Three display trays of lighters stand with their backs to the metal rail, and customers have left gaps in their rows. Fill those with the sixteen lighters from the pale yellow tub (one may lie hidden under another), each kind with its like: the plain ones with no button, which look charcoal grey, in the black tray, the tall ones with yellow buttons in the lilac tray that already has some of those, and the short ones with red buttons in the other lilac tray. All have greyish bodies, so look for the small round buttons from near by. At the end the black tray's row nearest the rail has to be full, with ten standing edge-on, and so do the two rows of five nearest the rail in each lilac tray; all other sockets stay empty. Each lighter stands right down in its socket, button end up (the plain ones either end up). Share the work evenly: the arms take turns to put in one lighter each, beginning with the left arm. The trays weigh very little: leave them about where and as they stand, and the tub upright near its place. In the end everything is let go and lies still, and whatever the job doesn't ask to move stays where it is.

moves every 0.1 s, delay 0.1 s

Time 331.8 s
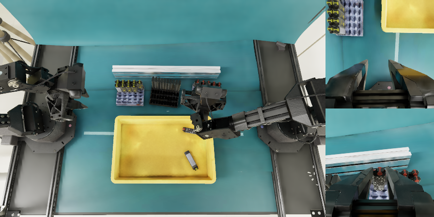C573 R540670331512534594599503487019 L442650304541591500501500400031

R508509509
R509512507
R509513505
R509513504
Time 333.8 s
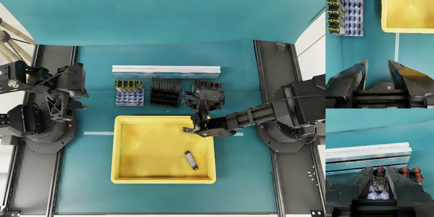C573 R543680334513531594599501486019 L442650304541591500501500400031

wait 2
R500501500
hold
R500505500
R500508500
R500509500
R500507500
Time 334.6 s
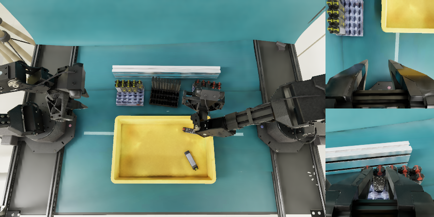C573 R543681334513531594599502486019 L442650304541591500501500400031

R500504500
R500503500
R500502500
R500502500
R500502500
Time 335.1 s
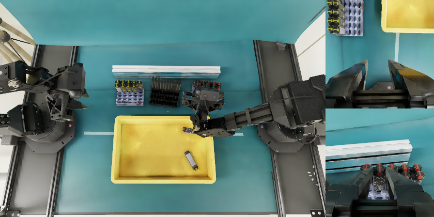C573 R543682334513531594599501486019 L442650304541591500501500400031

hold
hold
hold
hold
R499500500500500500514 L511500494
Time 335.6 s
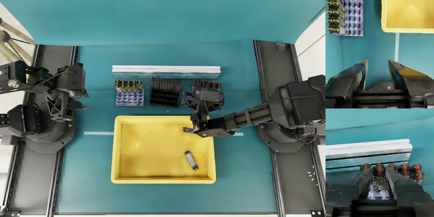C573 R543682334513531594599501486019 L442650304541591500501500400031

R499499500500500500514 L522502489500501501500
R499498500500500500511 L532504482502510503500
R499498500 L535507480505517505500
R504493494 L536508480505517506500
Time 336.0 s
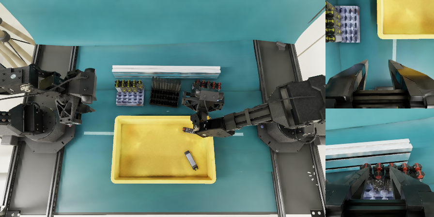C573 R543682334513531594599501486031 L451652300537593499493501400031

R508487488 L536510479505517506500
R508486486 L530508483504514504500
R512483479494500500500 L530508483504513504500
R518482474488501499500 L532508482504513504500
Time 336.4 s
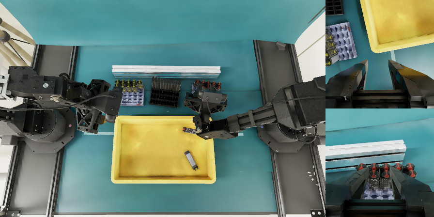C573 R545680332514532594599500485031 L461655295530595498478505403031

R520482472485501499500 L533509481504514504500
R522483469485502499500 L533509480503514504500
R524483468486502499500 L533509480503513503500
R526483467486502499500 L534510480503513503500
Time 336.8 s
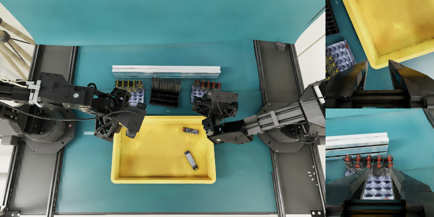C573 R553674323517546587598495483031 L472660290523597497463506407031

R518488476490501500500 L523505484502510502500
R518489476491501499474 L523504485503509502500
R522489473490501498474 L527506483503510503500
R525486468488500498486 L532508479503513503500
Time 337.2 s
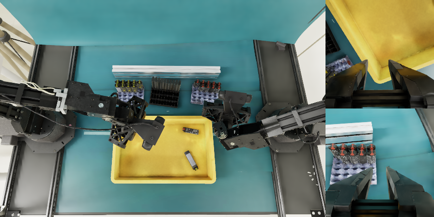C573 R561669313521557579598491481004 L484664285517598498450507413032

R518490476491500499500 L522504484502509501500
R519491476490501499500 L521503485502509502500
R522490473489501498500 L526504483503511502500
R526488468487501498500 L531507480503513503500
